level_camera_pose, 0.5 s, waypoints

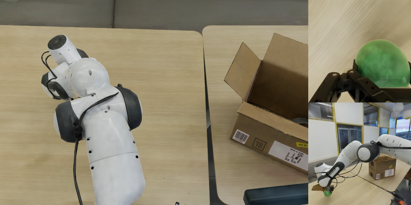R -271 1246 935, 16 98 14, -63 -1 78, 70. Camera 1300, 0 82 57, 100 0 0
R432812484516598514437499578070

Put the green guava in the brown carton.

R475775481511599507464498593030
